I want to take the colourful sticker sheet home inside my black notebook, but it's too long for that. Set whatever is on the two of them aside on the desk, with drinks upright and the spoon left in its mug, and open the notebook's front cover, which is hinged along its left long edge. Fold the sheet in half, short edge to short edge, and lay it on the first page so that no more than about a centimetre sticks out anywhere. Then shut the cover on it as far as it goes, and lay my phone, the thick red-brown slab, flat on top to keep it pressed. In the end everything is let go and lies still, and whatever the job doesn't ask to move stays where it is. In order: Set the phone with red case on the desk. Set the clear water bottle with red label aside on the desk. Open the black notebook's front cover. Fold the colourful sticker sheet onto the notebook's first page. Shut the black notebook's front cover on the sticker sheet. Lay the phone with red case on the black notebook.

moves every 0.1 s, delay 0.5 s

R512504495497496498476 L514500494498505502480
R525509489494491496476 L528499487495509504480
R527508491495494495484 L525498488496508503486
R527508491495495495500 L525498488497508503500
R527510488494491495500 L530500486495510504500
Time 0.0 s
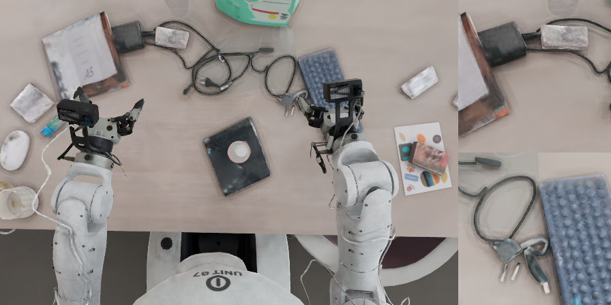C587 R563687296492554584599494514121e580686172 L443689294522525594597498478120e423679155

R532511488494492494500 L532499485495511504500
R532511488494492494500 L532496486496511504500
R531511488493490494500 L534497485495511504500
R531510489493492494500e530481498 L532496486496510503500
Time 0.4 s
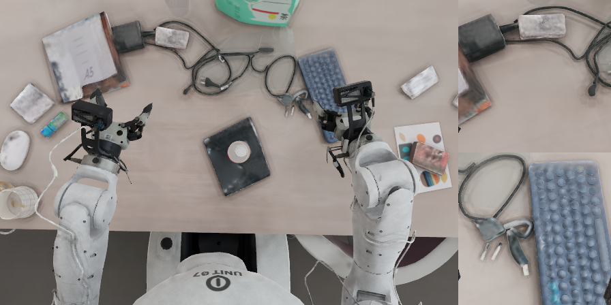C587 R569690293486560579597491524097e585684172 L451689290530531590595500468101e421679155

R531509489493492494500e531479497 L532496486496511503500
R531510487493490494500 L533497485495512504500
R530510488494492495500 L530496487496510504500
R529510489493492495500 L531496487496510504500
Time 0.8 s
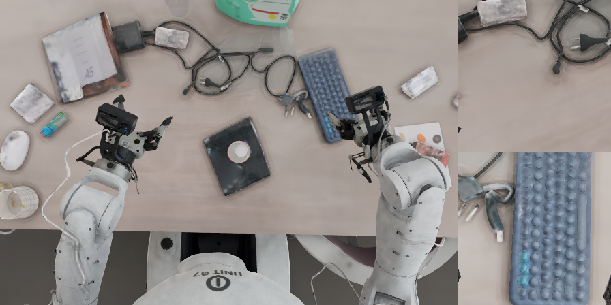C587 R580694288480567571591486539097e595680170 L463689283540540582589503455100e419679157

R530511488492490494500e529472500 L534497485495512504500
R529508490494491494500e529469499 L532495487496511503500
R528510488494491494500 L531495488496510503500
R529512486493490494500 L534496486495511504500
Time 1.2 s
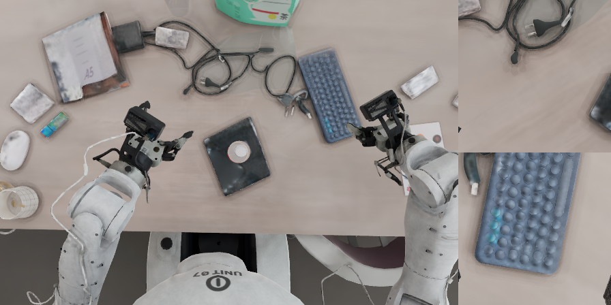C587 R591697284476575562584484552097e606672170 L475689276550549572581503442100e418680161

R528510488493492495500e521471503 L532496487496511504500
R528509489493492495500e522467504 L532496487496511503500
R529511486492490494500 L534497485495511504500
R528511487493491494500 L532497486495510504500
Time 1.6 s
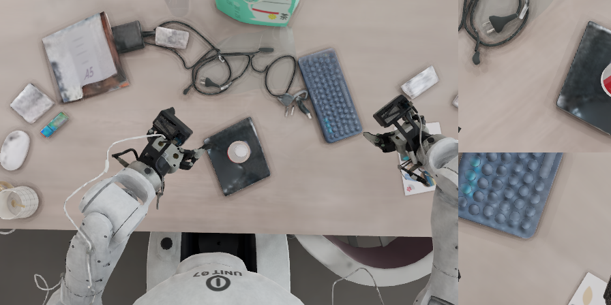C587 R602701280474582551574483565097e616663171 L487689270556557560572503430100e420681169

R527509489494491495500 L533497486496511503500e504498533
R528509489493491495500e522443512 L534497486495511503500e502495537
R530510487492491494500 L530499487496510505500
R534513482491490492500 L518498493498506502500
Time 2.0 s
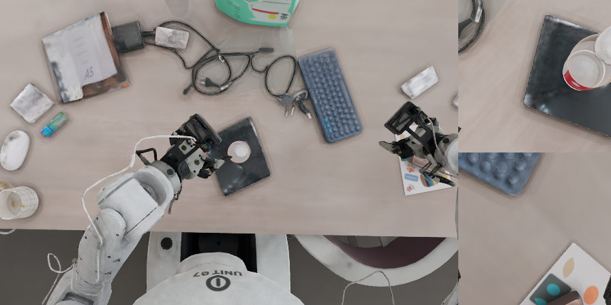C587 R612704275474588540563484576097e623652172 L498688264561564547560501420100e423683178

R533512481494491491500 L507498498e489494517
R522505488497496494500 Le481492517
R506502496 L499501502
hold
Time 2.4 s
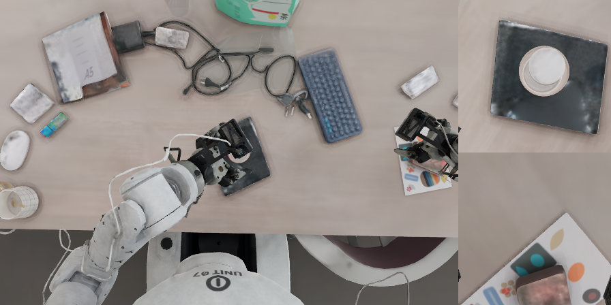C587 R622708272475592530551487585097e629638176 L511687258563571532548498412100e426682190

hold
hold
hold
R512509495500499498500 L499514501
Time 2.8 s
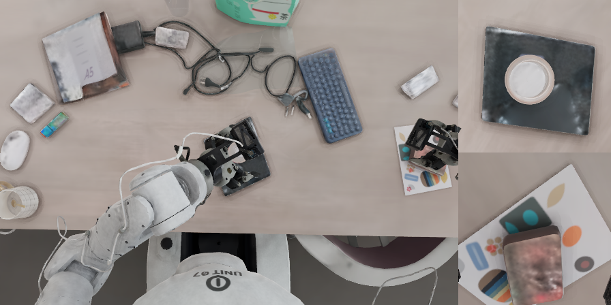C587 R632711267481596522542488590097e632623181 L514686257564571529545497411100e424680197

R524517490500498496500 L498528503500500501500
R523518488499498497500 L497531502e483497496
R522518488499498497500 L498525500e484496499
R525519489500498496500 L499522500
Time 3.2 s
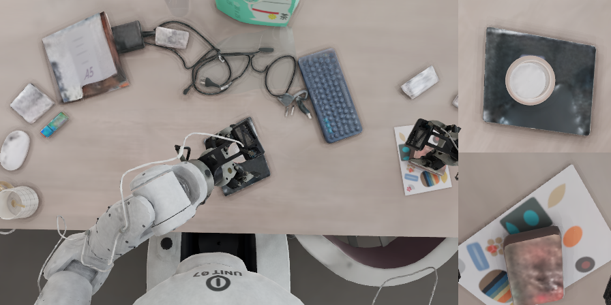C587 R632711267481596522542488590097e632623181 L514686257564571529545497411100e424680197

R527521488500498496500 L499522500
R517513492 L499515498
R514514494498500498500 L499507499
R516517494498499497500
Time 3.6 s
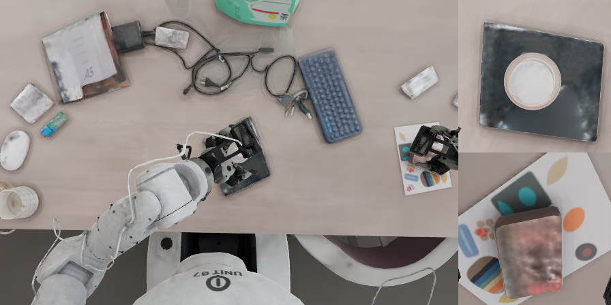C587 R640717263485596522539486591097e632624180 L513695258563572529545497411100e420680195

R515517495498499497500 Le494497505
R512513497498499498500 Le493496506
R508509499
R504508501499500499500
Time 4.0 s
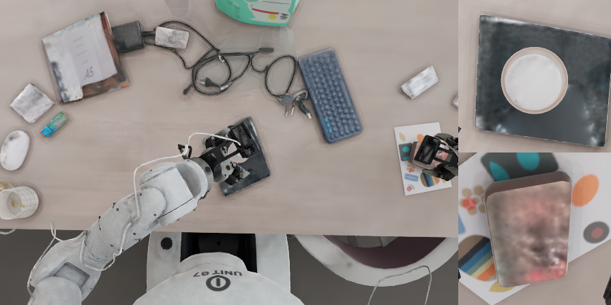C587 R648724259489597520536485592097e631628180 L513701258563572529545497411100e418679193

R501509501
R499509500498500499500
R500507500
R500506502
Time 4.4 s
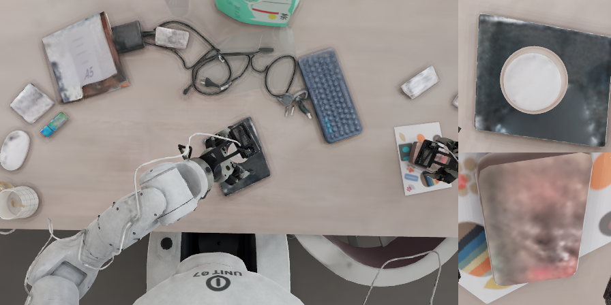C587 R654731257492598517534487593097e630632183 L513702258563572529545497411100e416679194

R500507501499500500500 Le494496506
R499507501 Le494496506
R500504501499500500500
R500502501499500500460 L500500500500500500460
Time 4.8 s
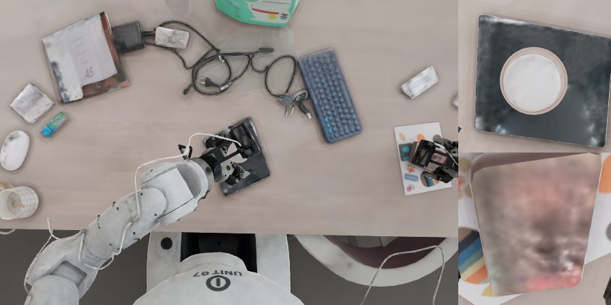C587 R655734257494599515534488593097e630634185 L513702258563572529545497411100e416679195

R500500501500500500460 L500500500500500500460
R499500501500500500467 L500500500500500500460
R500500500500500500482 L500500500500500500460
R499500501500500500482 L500500500500500500460
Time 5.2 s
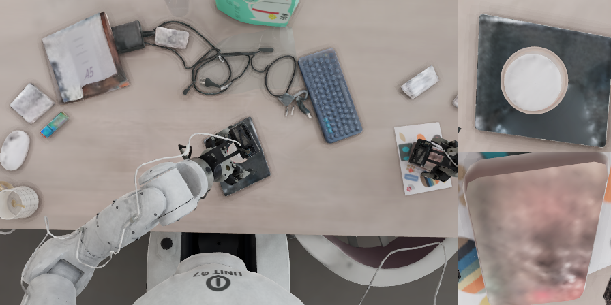C587 R655737257494599513534489594097e629635186 L513702258563572529545497411100e415678196

R499500501500500500482 L500500500500500500468
R500500501 L500500500500500500482
R500499501 L500500500500500500483
R500499500 L500500500500500500483
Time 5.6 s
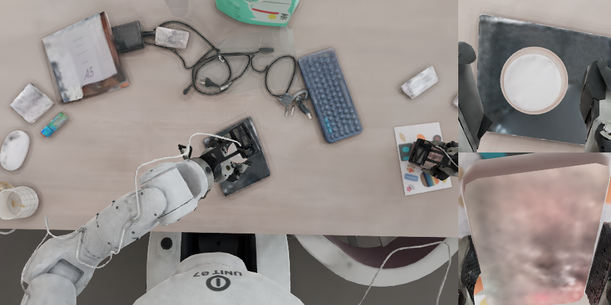C587 R655737257494599513534490594072e629635187 L513702258563572529545497411051e415678196

R500500500
hold
hold
hold
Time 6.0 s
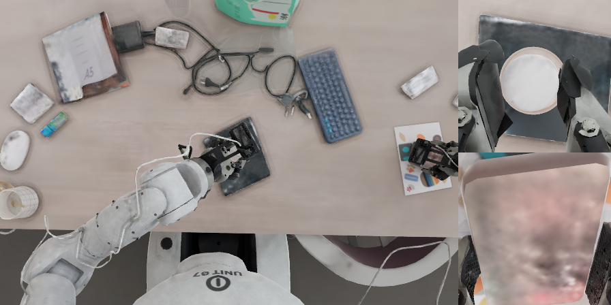C587 R655737257494599513534490594072e629635187 L513702258563572529545497411030e415678196

R493484497500495500490 L491485501
R484468495500491500490 L481470503
R477474494501488500490 L471474508
R473490492500487500490 L466489509
R469498490499487500490 L462499508e466484492
R480499493500492500490 L475499505e474487496
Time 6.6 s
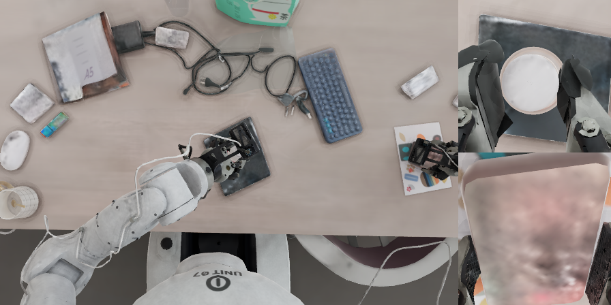C587 R654736257494599512533490594072e629634187 L513701257563572529544497410030e414677196

R481500493500492500490 L474499505
R477500491499489500490 L470497505
R469500490499487501490 L462500507
R480500493500492501490 L475500505
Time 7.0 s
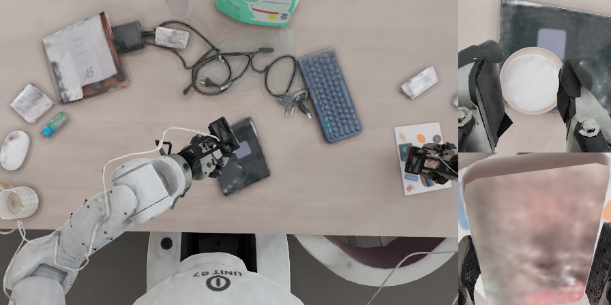C587 R643728254492599512515490598072e631625182 L500694260563572528544496410030e405673195

R481501493500492500490 L475500504
R478501492500490499490 L470499504
R471501491499488501490 L462500507
R481500493499492501490 L475501505
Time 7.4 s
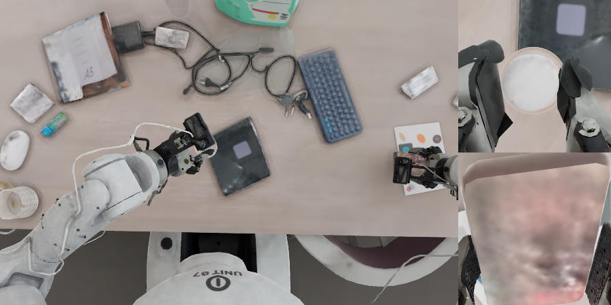C587 R636728252491599511503490599072e632622180 L489694262563572529544497410030e396668193

R482500493500492500490 L474501505
R478500493500489499490 L469500504
R472500491499487500490 L461501507
R481500494499492501490 L474501505
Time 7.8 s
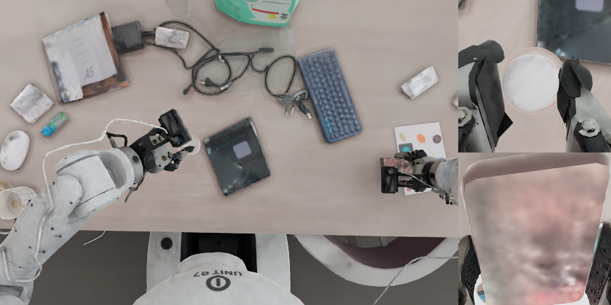C587 R625728249489599509488490599072e632620179 L476694264563572529544497410030e388662188

R481499494500492501490 L474501505
R479499493500489500490 L470500504
R472500492500488501490 L461502507
R481500495500492501490 L474502504
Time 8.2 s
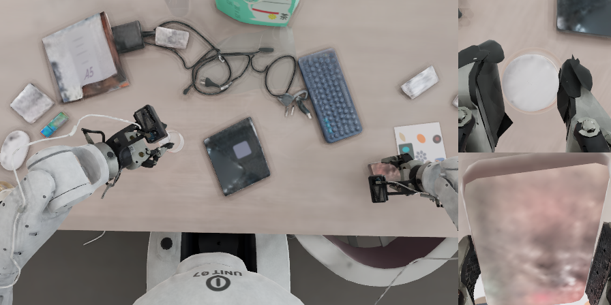C587 R617728246489599507474490596072e632619179 L465694266563572529544497410030e382656184

R477500494500490501490 L479512503
R471500492500486500490 L479522503
R471500491499488501490 L479522503
R471500491499487501490 L490517501
